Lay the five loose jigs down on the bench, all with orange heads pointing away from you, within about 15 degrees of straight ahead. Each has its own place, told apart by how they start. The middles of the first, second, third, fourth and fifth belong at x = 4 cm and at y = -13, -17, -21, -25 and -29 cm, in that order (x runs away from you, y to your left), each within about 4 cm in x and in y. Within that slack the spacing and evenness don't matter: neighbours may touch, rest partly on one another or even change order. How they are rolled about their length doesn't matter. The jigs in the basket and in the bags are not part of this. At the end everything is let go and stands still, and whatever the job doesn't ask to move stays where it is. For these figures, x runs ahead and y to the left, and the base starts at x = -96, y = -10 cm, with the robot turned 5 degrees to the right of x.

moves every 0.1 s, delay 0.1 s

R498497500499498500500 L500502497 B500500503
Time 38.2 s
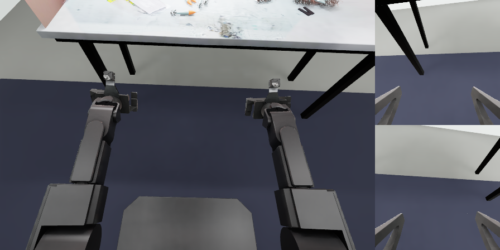C561 R575628351512552585599485496099e577605233 L440625354493550587599512501099e432605235

R496496500497496500500 L500505493499500500500
R487483502492487500500 L501519476494500499500
R480469504488479499500 L501532460490499498500
R476449511489473495500 L503543445487499497500
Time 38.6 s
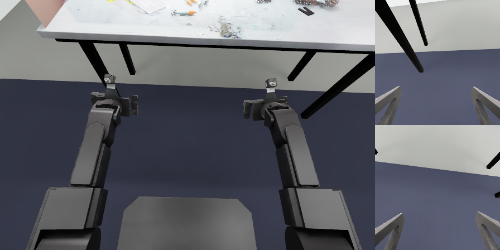C561 R570628349499563577599489511099e581603235 L440629349494554584599512500099e432605232

R471444513487469494500 L503545442487499497500
R468445512487467492500 L503545440487499497500
R469449511487468490500 L504546440486499497500
R469455510486469488500 L504545440486499497500
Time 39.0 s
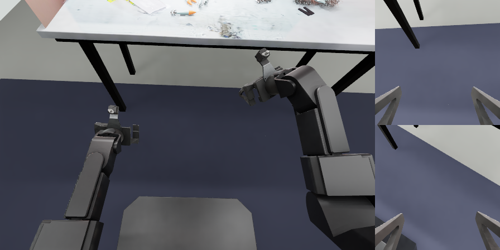C561 R556608350472580553581491557099e593593254 L440648327495569572600509498099e431605216

R470461510486469486500 L504546440486499496500
R471462509487469484500e531413576 L503549438485499497500
R476463509489469480500e532384578 L503552436484499497500
R486465508491468473500 L504553435484499497500
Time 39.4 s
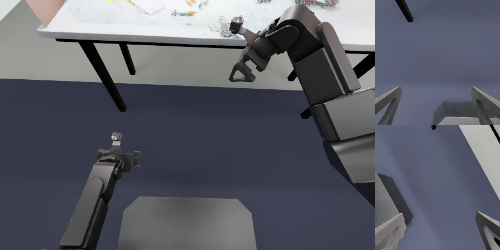C561 R539590352465591522544495590099e598569282 L441665304498582558600505497099e431602203

R479463509492467473500 L504552435484499497500
R477465511495471476500e459391552 L504547441485499497500
R480470511499476479500e449411536 L504543447487499498500
R491485507499487486500 L504528464491499498500
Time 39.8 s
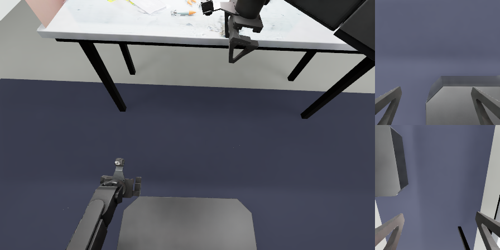C561 R528572353492600501492498600099e593525305 L441685281500592540600502496099e431600196

R499496507500496491500 L504517476494499498500
R502502503499500497500 L503507489
R503502503e495489501 L502504493
R502501502e497490501 L502503494
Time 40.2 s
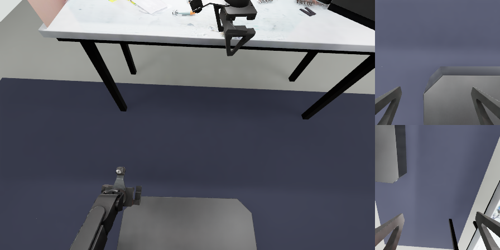C561 R527572354497600500488500599099e587515309 L441688276501593536600500497099e432600195

R505498504501501497500 L502503494
R502498503 L502502495
R502498503 L502501497
R501498502
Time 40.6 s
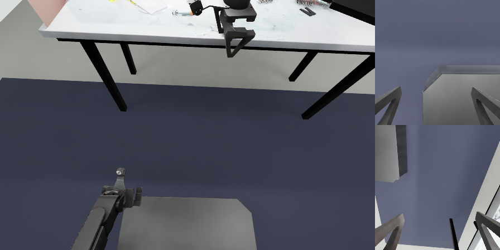C561 R528572354499600499488500599099e586514309 L442689275501594535600500497099e432600195

R501498502
R500498501
hold
B505501499
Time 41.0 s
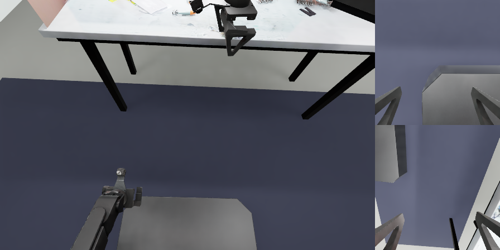C561 R528572355499600500488500599099e586513309 L442689275502594535600499497099e432600195

B510501499
B515502500
B519503500
B520503500
B521503500
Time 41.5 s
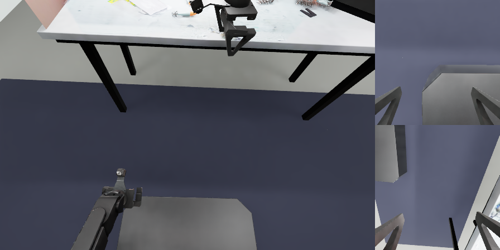C561 R526576358499600500488500599099e585518312 L440693277501594535600499498099e431604197

B521503500
B521503500
B521504500
B520504500
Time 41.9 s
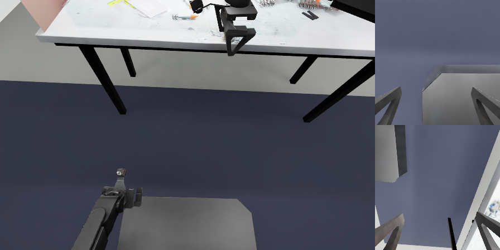C561 R525571354499600500487500599099e584512309 L440688273501594535600499498099e431599193

B520504500
B520503500
B520503500
B520503500
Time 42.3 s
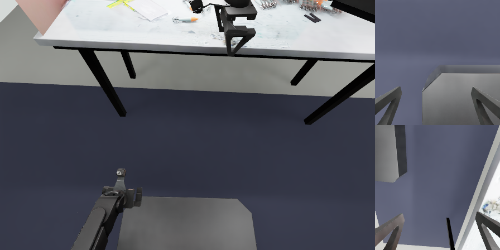C561 R527572352499600500488500599099e586514306 L441690271501594535600499497099e432600191

B521503500
B521504500
B521504500
B521504500
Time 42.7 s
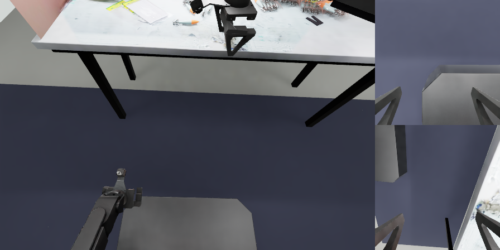C561 R523575351499600500488500599099e581516305 L437692271501594535600499497099e427603191

B520504500
B520503500
B520503500
B520503500
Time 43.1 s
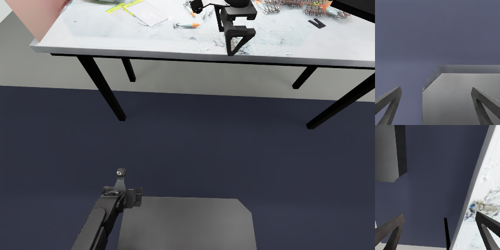C561 R527575354499600500488500599099e585516309 L441692274501594535600499497099e432603194

B521503500
B521503500
B521504500
B521504500
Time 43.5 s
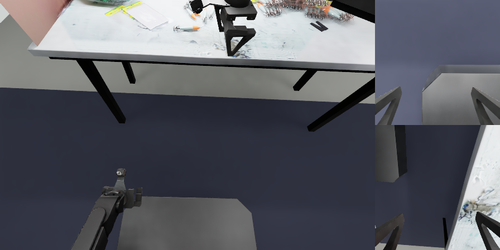C561 R525577354499600500489500599099e583518308 L439694274502594535600499496099e429605194

B520504500
B520503500
B520503500
B520503500
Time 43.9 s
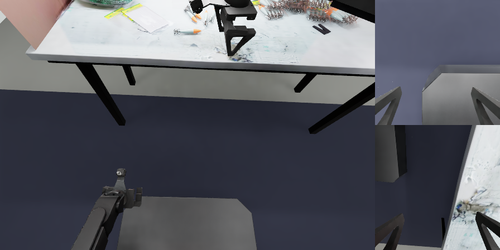C561 R528572356499600500489500599099e586514309 L442689276502594535600499496099e431600196

B521503500
B521504500
B521504500
B521504500
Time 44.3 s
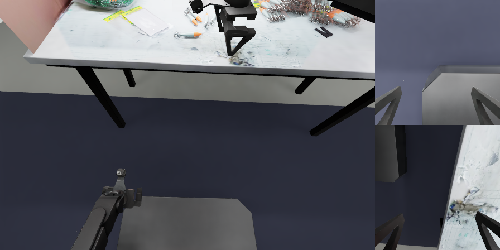C561 R528570356499600500488500599099e586511310 L442687275501594535600499497099e433598195

B520503499
B520503500
B520503500
B520503500
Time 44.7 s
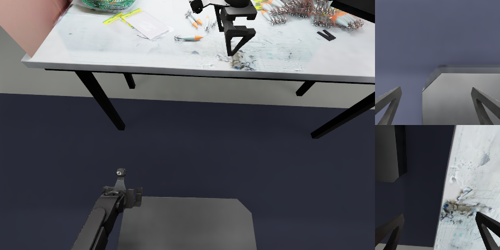C561 R526572356499600500488500599099e585514310 L441689275501594535600499497099e431600195

B521504500
B521504500
B521504500
B521504500
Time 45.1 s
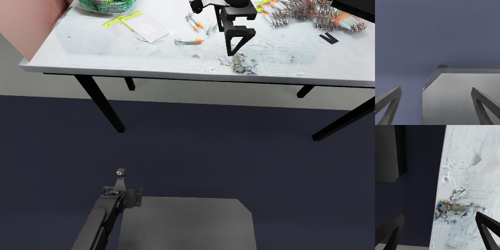C562 R525574353499600500487500599099e584515307 L440691271501594535600499498099e432602191

B520503500
B520503500
B520503500
B520503500
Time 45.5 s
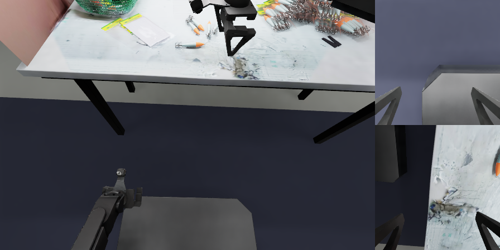C562 R527573353499600500488500599099e585514307 L441690272501594535600499498099e432601192

B520504500
B521504500
B521504500
B521503500
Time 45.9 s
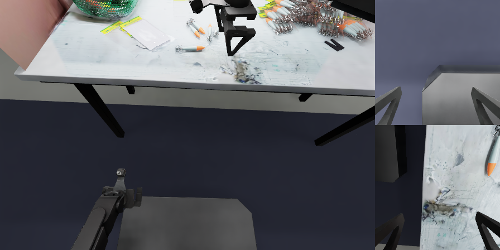C561 R527572356499600500488500599099e585514310 L441690276501594535600499497099e432600195

B521503500
B520503500
B520503500
B520504500
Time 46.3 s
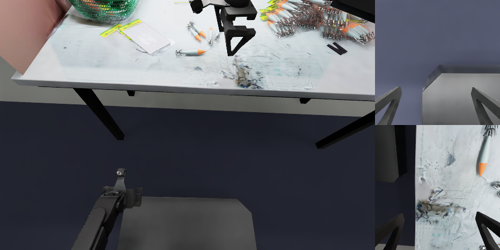C561 R531576355499600500489500599099e589517309 L445693275502594535600499497099e435604195

B520504500
B521504500
B521503500
B521503500
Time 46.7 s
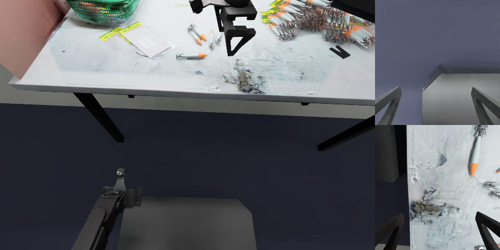C561 R527575352499600500489500599099e585516306 L441692272502594535600499497099e431603192

B521503500
B520503500
B520504500
B520504500
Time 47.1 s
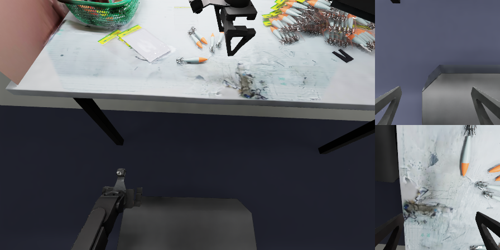C561 R527571355499600500488500599099e586512309 L442688274501594535600499498099e433599194

B520504500
B521504500
B521503500
B521503500
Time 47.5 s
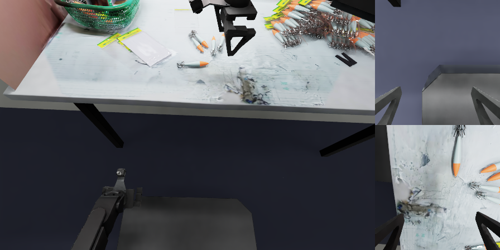C561 R529571358499600500488500599099e588512312 L443688278502594535600499497099e433599198

B521503500
B520503500
B520503500
B520504500
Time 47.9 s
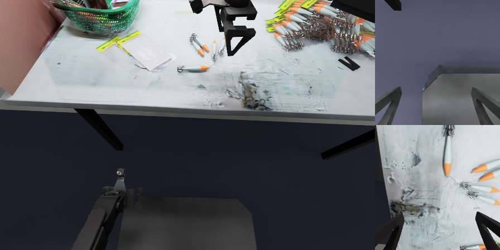C561 R528572353499600500488500599099e586513307 L442689273501594535600499497099e433600192

B520504500
B521504500
B521504500
B521503500
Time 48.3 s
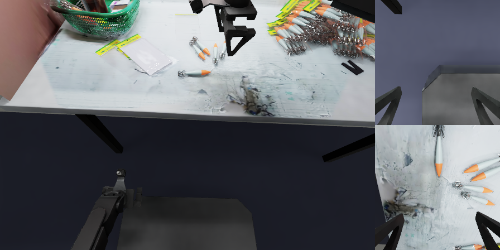C561 R527573355499600500488500599099e586514309 L441690274501594535600499497099e432601194

B521503500
B520503500
B520503500
B520503500
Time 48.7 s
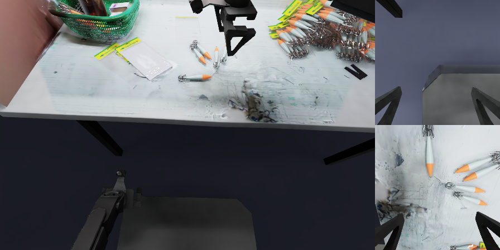C561 R531572355499600500488500599099e590514309 L445689275502594535600499497099e435600195

B520504500
B521504500
B521504500
B521503500
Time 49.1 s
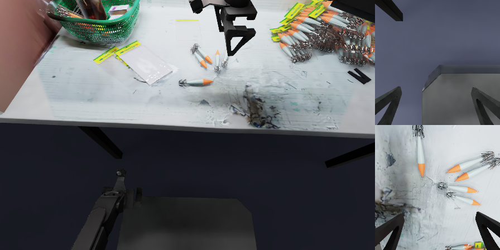C561 R526573354499600500488500599099e584515309 L440690274501594535600499497099e431601193

B521503500
B520503499
B520503500
B520504500
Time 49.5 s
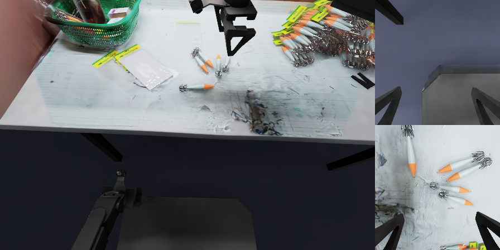C562 R526573353499600500489500599099e584514306 L440690273502594535600499496099e429601193

B515503500
B511502500
B506502500
hold
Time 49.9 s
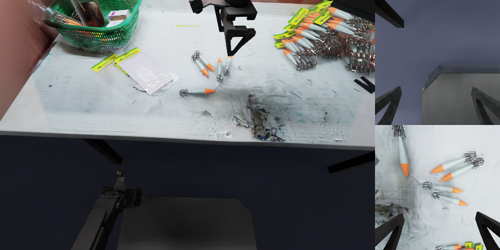C561 R526573353499600500488500599099e585514307 L441690273501594535600499498099e431601192

hold
hold
hold
R498501497500500500460
R495502494500500500460
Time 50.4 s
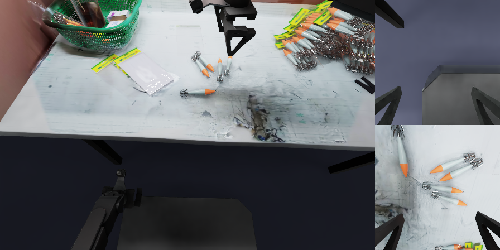C561 R526573353499600500489500599085e585514307 L441690272501594535600499498099e431601192

R485511478500500500460e500493500
R476519464500499500466e499494500
R474526452500496497482
R470530450499497499494
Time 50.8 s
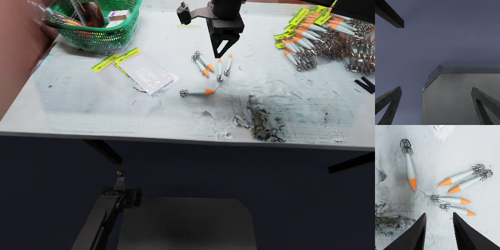C561 R517577344500600502493498600030e583514308 L441690272501594535600499498099e431601192

R476535458498496500500
R484540466496496500500e487507504
R492530481497498500500e487496504
R502517492500498497500
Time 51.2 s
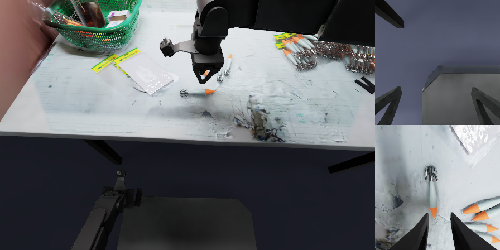C561 R511591332500600499490501600030e581517308 L441690272501594535600499498099e431601192

R500503500
hold
R500501498
R500501498
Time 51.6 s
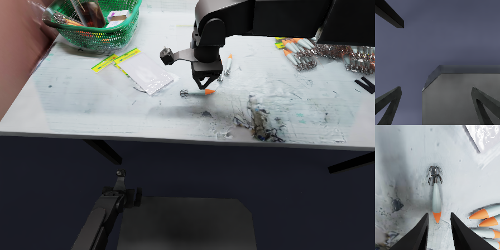C561 R511592332499600500491500600030e580516309 L441690272501594535600499498099e431601192

R500501498
R500501498
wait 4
R498505498
R496508497
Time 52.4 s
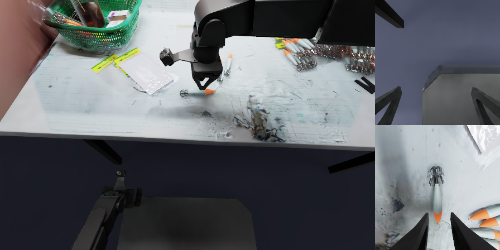C561 R511592332499600501490499600030e579517309 L441690272501594535600499498099e431601192

R496514497
R496520496e489503503
R499521495e490503503
R502514500
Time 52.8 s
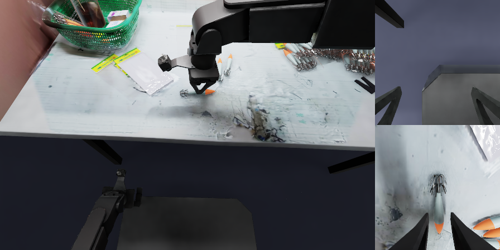C561 R509598330500600500488500599030e578517309 L441690272501594535600499498099e431601192

R501505504
R500502504
R499502502
R499502502
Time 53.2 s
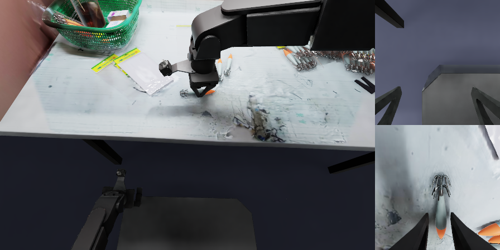C561 R509598331499600500489500599030e577517310 L441690272501594535600499498099e431601192

R499502502
R500502501
R500502500
hold
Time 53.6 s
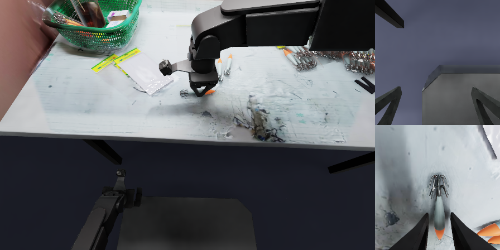C561 R509599331500600500490500599030e577518310 L441690272501594535600499498099e431601192

hold
hold
hold
R500500500500499500470
R500500500500499500470
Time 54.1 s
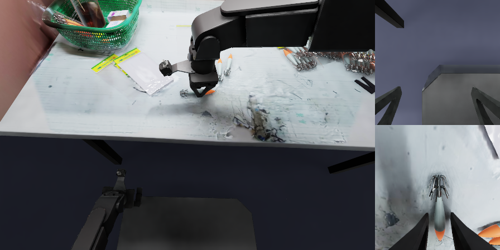C561 R509599331500600500490500599016e577518310 L441690272501594535600499498099e431601192

R500499500500500500484
R500499500500500500485
R500492499499500500485
R500485499499500500486
R499473502501498500490e500476499
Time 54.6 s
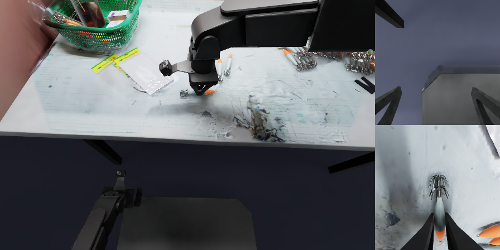C561 R510599330500600498490502600015e576516310 L441690272501594535600499498099e431601192

R499464504502496501490e501468498
R501468507504485500490
R500482503502475500490
R499493505501470499490
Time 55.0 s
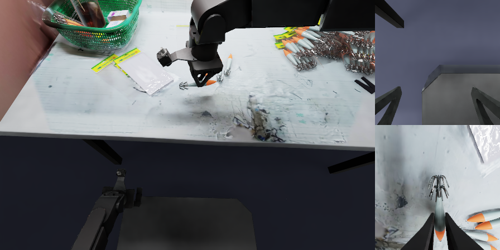C561 R509590330499600498469501595015e575510310 L441690272501594535600499498099e431601192

R499495509502468500490
R498493511502473500490
R496492510501477501490
R494495508500478501490
